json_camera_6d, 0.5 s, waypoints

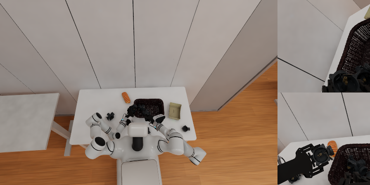R 64 206 1353, -54 -36 76, 84 -18 51, 12. L -51 154 1389, 40 -56 72, 39 82 42, 54. Camera 1444, 0 -51 -86
{"right": {"position": [0.064, 0.206, 1.353], "rotation": [0.048, -0.913, -0.405, 0.839, -0.183, 0.512], "gripper": 0.012}, "left": {"position": [-0.051, 0.154, 1.389], "rotation": [0.827, -0.118, -0.550, 0.393, 0.820, 0.415], "gripper": 0.054}}

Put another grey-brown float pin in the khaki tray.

{"right": {"position": [0.019, 0.172, 1.356], "rotation": [-0.262, -0.863, -0.431, 0.790, -0.449, 0.418], "gripper": 0.011}, "left": {"position": [-0.051, 0.154, 1.389], "rotation": [0.827, -0.116, -0.550, 0.393, 0.818, 0.419], "gripper": 0.013}}
